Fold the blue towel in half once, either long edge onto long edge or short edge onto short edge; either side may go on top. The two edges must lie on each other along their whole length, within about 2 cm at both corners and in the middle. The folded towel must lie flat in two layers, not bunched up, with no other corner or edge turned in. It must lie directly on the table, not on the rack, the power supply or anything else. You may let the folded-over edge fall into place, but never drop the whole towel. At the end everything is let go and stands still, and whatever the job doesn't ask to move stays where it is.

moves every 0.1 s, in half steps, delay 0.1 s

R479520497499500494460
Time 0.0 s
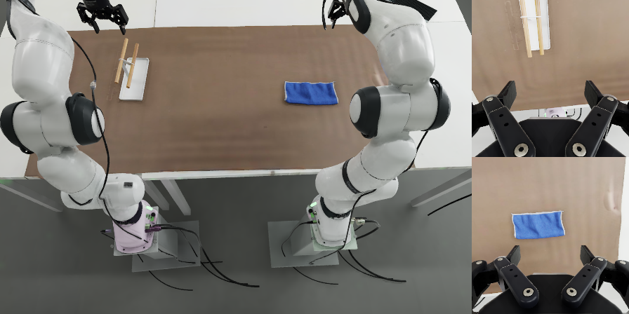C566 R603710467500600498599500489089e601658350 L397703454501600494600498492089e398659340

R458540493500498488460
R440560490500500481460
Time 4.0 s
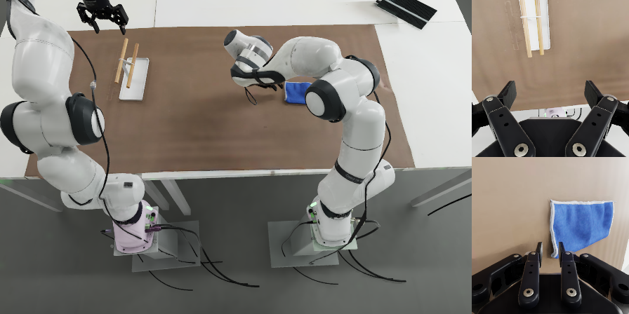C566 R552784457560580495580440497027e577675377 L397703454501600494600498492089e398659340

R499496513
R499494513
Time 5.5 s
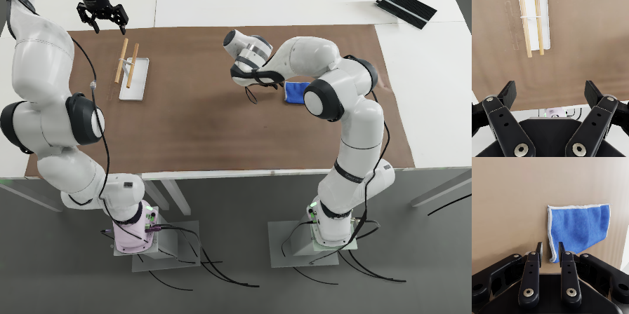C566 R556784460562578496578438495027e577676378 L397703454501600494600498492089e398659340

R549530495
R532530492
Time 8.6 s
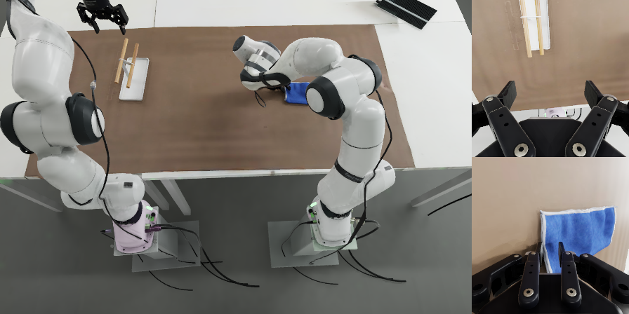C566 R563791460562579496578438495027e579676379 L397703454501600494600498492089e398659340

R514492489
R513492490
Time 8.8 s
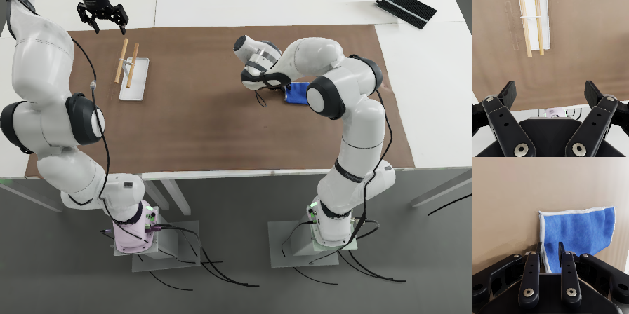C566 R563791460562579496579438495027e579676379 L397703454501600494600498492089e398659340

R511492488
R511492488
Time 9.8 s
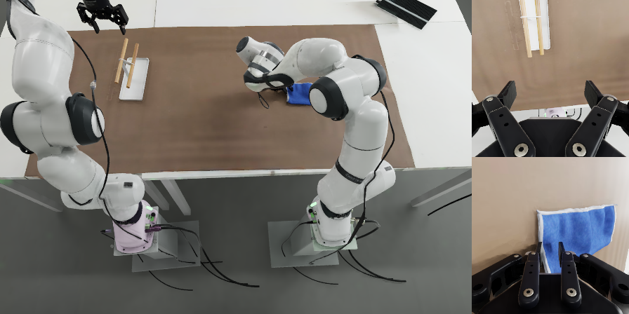C566 R565791459561579497579439496027e580674377 L397703454501600494600498492089e398659340

R494496501
R494498501
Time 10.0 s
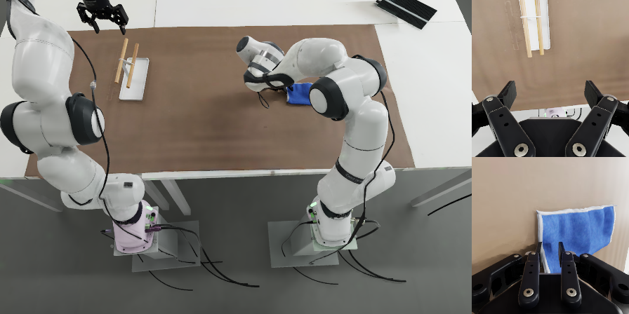C566 R565790459561579497579439496027e581674377 L397703454501600494600498492089e398659340

R494500501
R494500501
R496500500
R496500500
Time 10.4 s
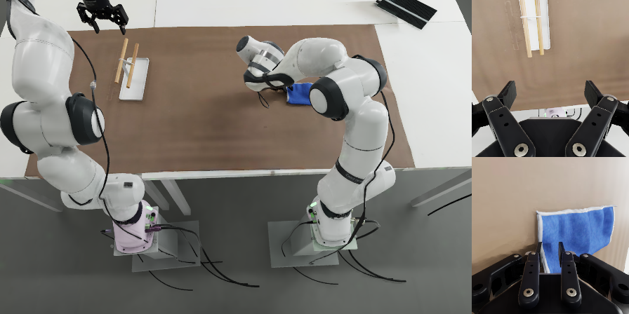C566 R565790459561579497579439496027e581674377 L397703454501600494600498492089e398659340

R496502498
R496502498
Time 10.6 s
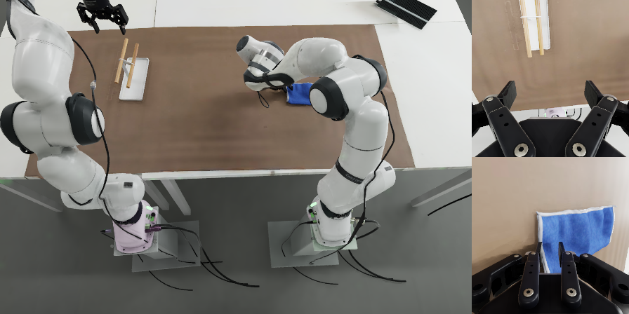C566 R565790459561579497579439496027e581674377 L397703454501600494600498492089e398659340

R496502498
hold
hold
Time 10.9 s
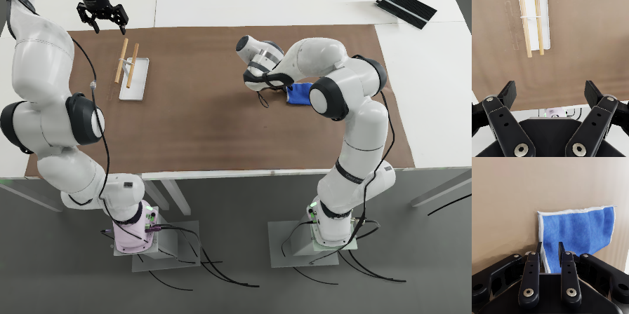C566 R564790459561580497579439496027e580674377 L397703454501600494600498492089e398659340

hold
hold
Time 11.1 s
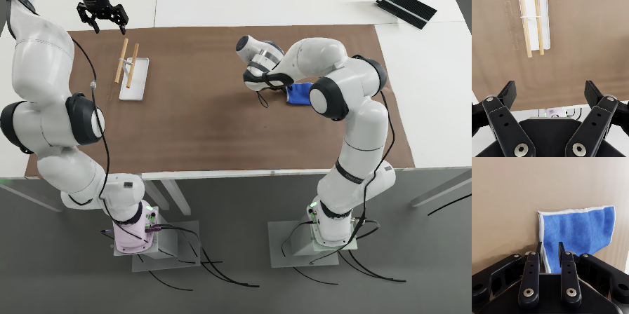C566 R564790459561580497579439496027e580674377 L397703454501600494600498492089e398659340

hold
hold
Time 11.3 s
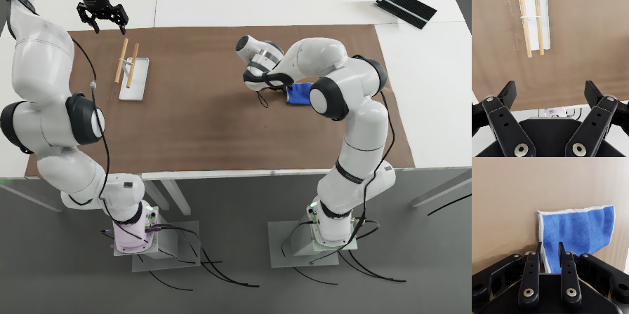C566 R564790459561579497579439496027e580674377 L397703454501600494600498492089e398659340

R500504500
R500504500500502500473
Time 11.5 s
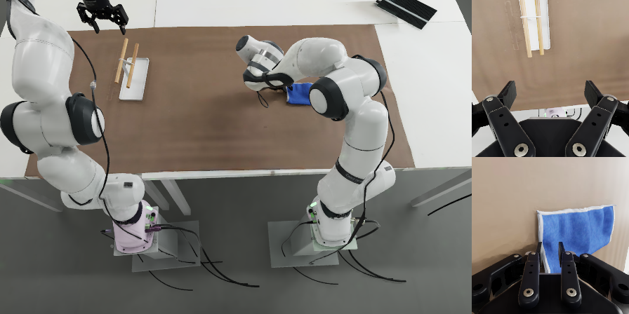C566 R564790459561579497579439496026e580674377 L397703454501600494600498492089e398659340

R500504500500502500473
R501502502500502500474
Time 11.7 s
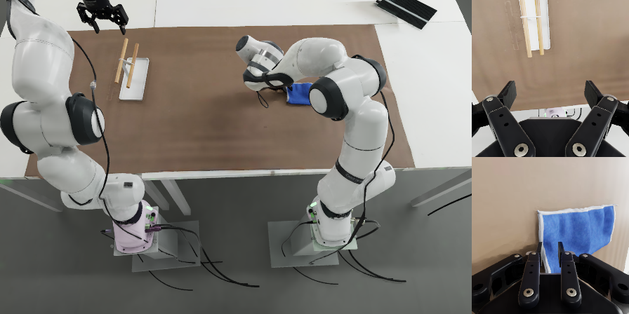C566 R564790459561579496579439496010e580674377 L397703454501600494600498492089e398659340

R501502502500502500490
R501502502500502500492
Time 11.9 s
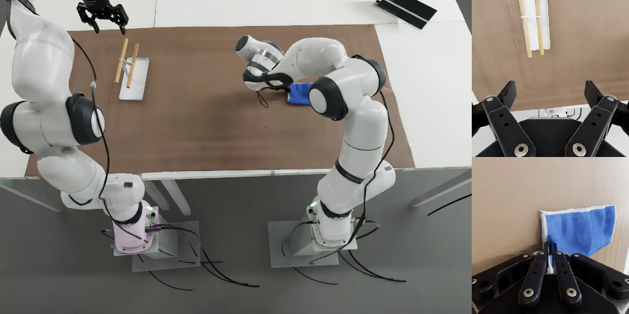C566 R564790459561579496579439496008e580674377 L397703454501600494600498492089e398659340

R501500502500500500492
R501500502500500500492
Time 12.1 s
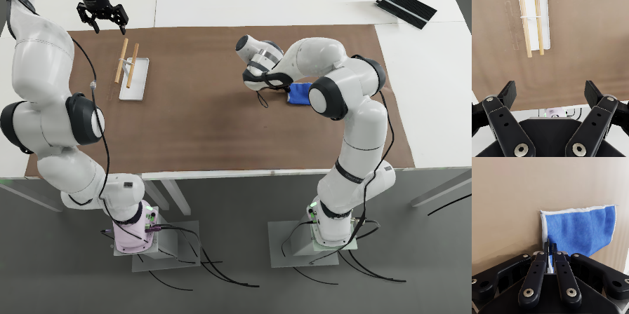C566 R564790459561579496579439496008e580674377 L397703454501600494600498492089e398659340

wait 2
R506478499502500518492
R509456499502500534492
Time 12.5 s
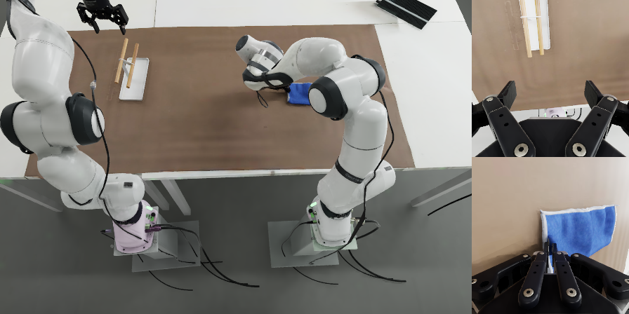C566 R564790459558581495581442495008e581674377 L397703454501600494600498492089e398659340

R521434499505500549492
R535414495506498555492
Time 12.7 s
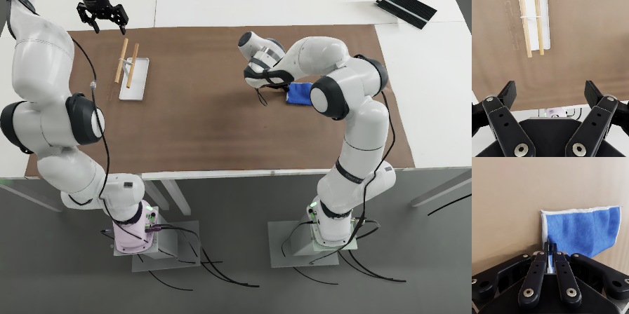C566 R564787461547588494588452494008e585671374 L397703454501600494600498492089e398659340

R549410484510498557492
R552414474512496556492
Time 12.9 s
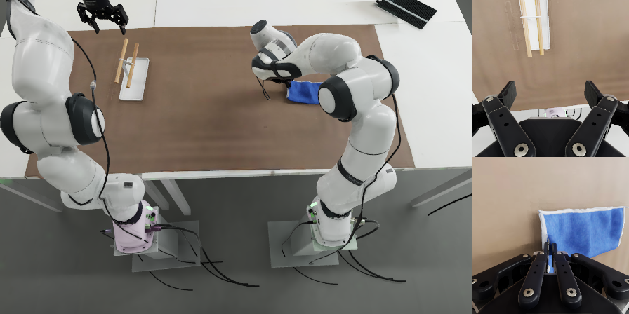C566 R566782462536593494593463494008e588667370 L397703454501600494600498492089e398659340

R556426469511496555493
R558436468511496555493
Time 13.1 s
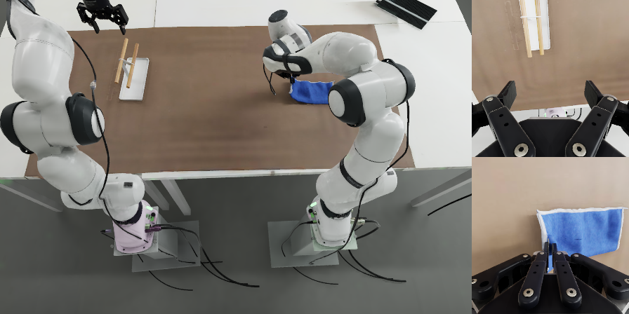C566 R569776462522598495597478493007e593663362 L397703454501600494600498492089e398659340

R565446471511498555493
R568454474511498552493
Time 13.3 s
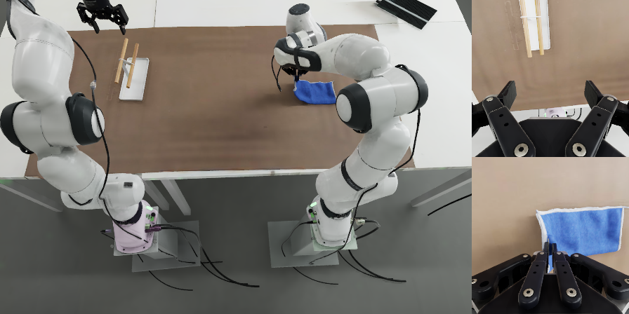C566 R572771461506600496600494493007e596660356 L397703454501600494600498492089e398659340

R574462475511500552493
R575470477511500552493
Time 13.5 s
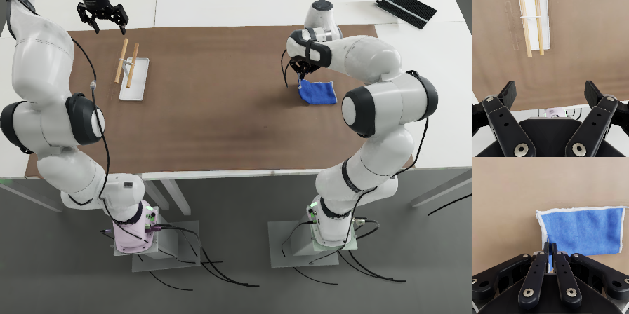C566 R578768460491600497599509493007e598659352 L397703454501600494600498492089e398659340

R576478478511500552493
R578484477511500552493
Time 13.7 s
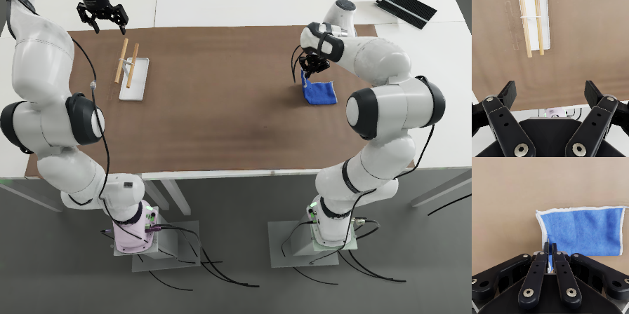C566 R584766460473596500596527494007e601658349 L397703454501600494600498492089e398659340

R577492476508500551493
R576496474507500552493
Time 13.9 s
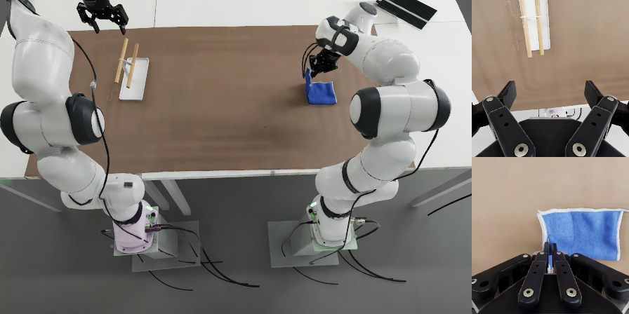C566 R589765460462593501592538494007e602658349 L397703454501600494600498492089e398659340

R574504475507500552493
R573514480505500553493
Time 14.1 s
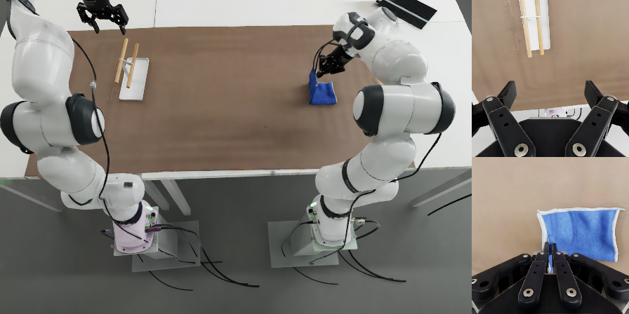C566 R595764458449586503586551495007e605658349 L397703454501600494600498492089e398659340

R569530485504500552493
R568538493502500553493
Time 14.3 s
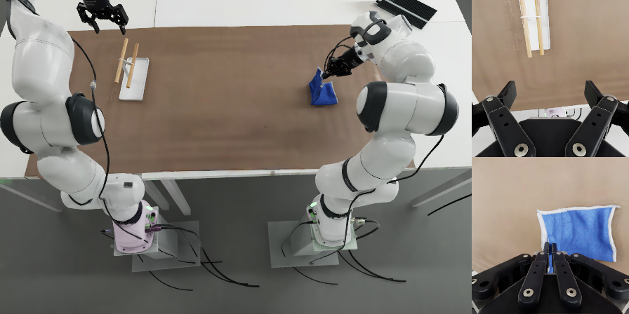C566 R600764456437578504578563495007e607659352 L397703454501600494600498492089e398659340

R566546499502500553493
R563550503502500556493
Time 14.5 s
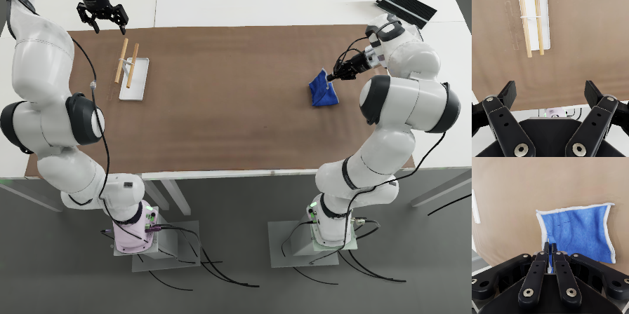C566 R606767455425565505565576496007e612662359 L397703454501600494600498492089e398659340

R545540505501500539493
R539542506501500535493
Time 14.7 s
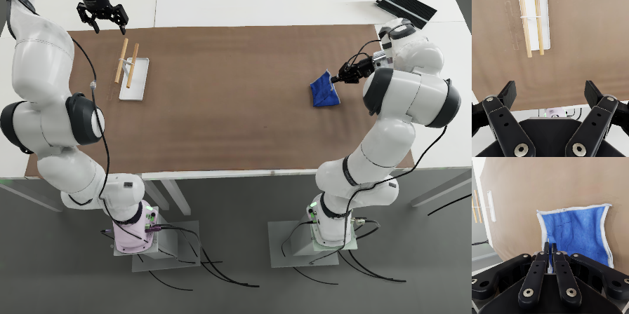C566 R609770455419558506558582496007e615664364 L397703454501600494600498492089e398659340

R529536505501498532493
R525530503503498531493
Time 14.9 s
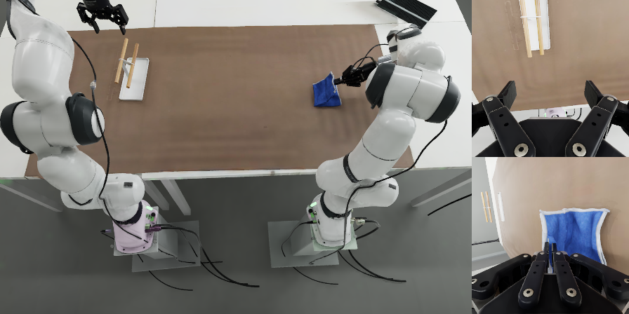C566 R611773456414551505551586497007e618668369 L397703454501600494600498492089e398659340

R523524500502500522493
R523524500501500521493
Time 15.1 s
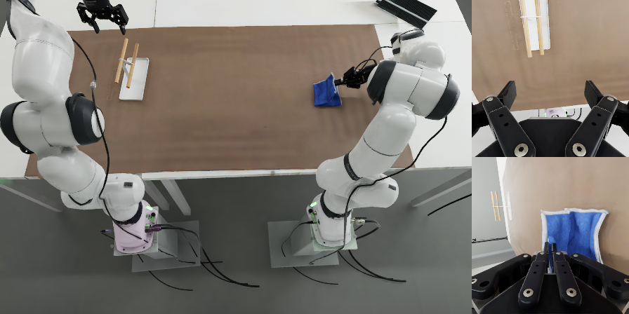C566 R613775456411545505545590497007e621671373 L397703454501600494600498492089e398659340

R518522498500500519493
R515518498500500519493
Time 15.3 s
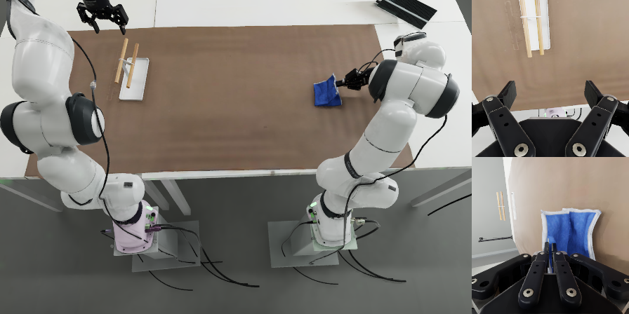C566 R614776456409540505540591498007e623673375 L397703454501600494600498492089e398659340

R515520498501500516493
R515522498501502516493
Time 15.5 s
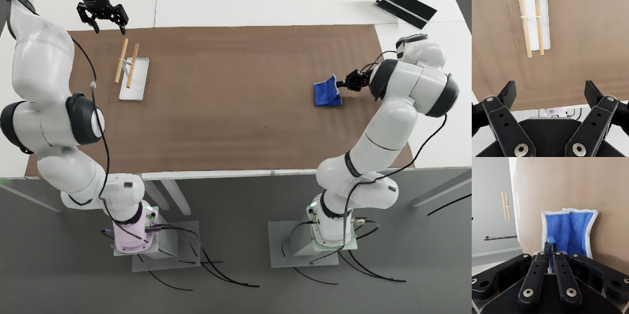C566 R615777456407536505536593498007e625675377 L397703454501600494600498492089e398659340

R512520497501502516493
R512520497501500516493
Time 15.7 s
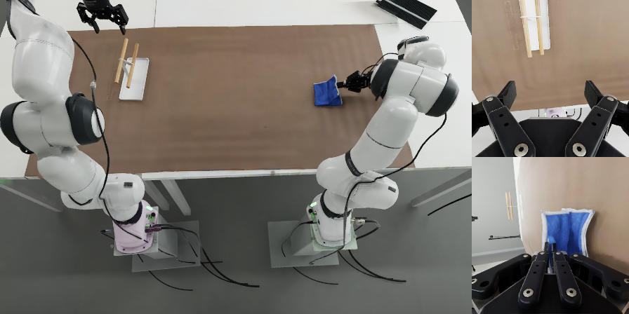C566 R616778456406533506533594498007e627677379 L397703454501600494600498492089e398659340

R510514496500500512493
R506510499500500507493
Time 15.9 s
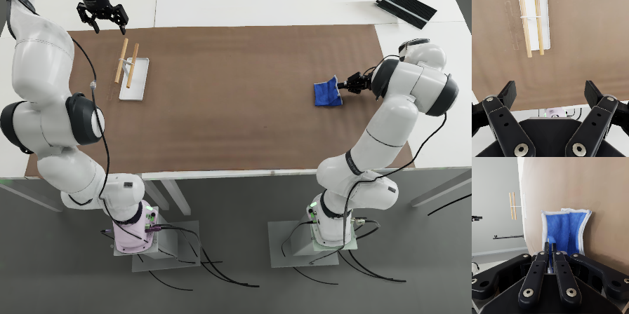C566 R617779456405530506530595498007e628679381 L397703454501600494600498492089e398659340

R502506499
hold
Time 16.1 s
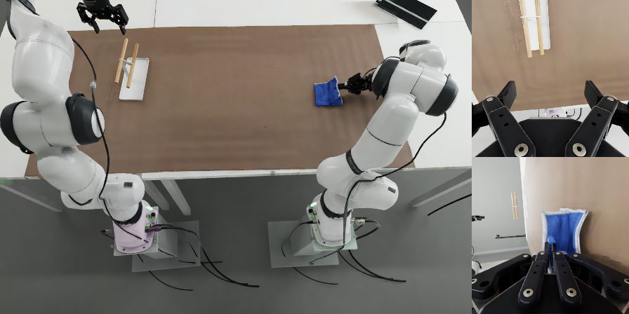C566 R617780456404529506529596499007e629680381 L397703454501600494600498492089e398659340

hold
R500500496
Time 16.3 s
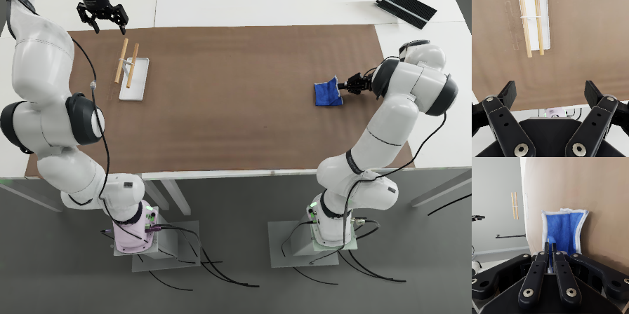C566 R617780456404529506529596499007e629680381 L397703454501600494600498492089e398659340

R501502494
R501502494
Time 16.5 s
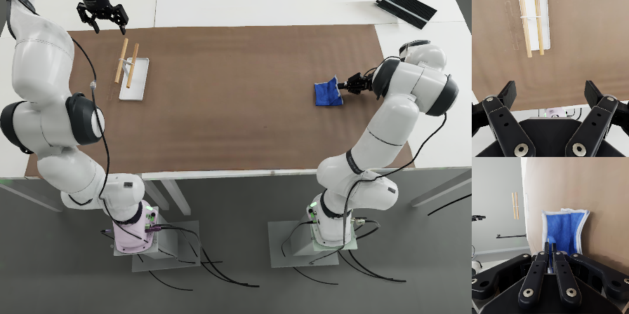C566 R617780456404528506528596499007e630680381 L397703454501600494600498492089e398659340

R500502496
R497502495
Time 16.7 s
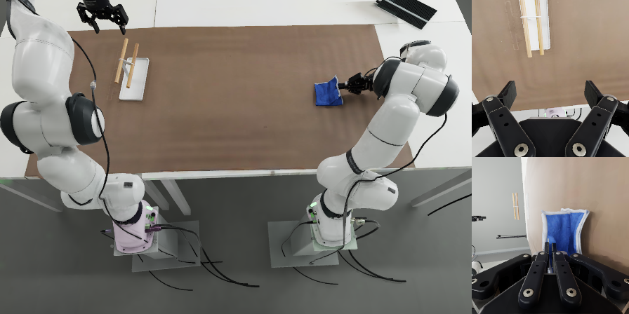C566 R617780456404528506528596499007e630680381 L397703454501600494600498492089e398659340

R497502495
R497502495
R498502497
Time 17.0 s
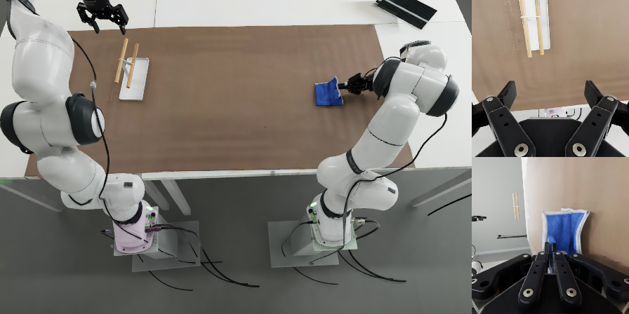C566 R617780456404528506528596499006e630680381 L397703454501600494600498492089e398659340

hold
hold
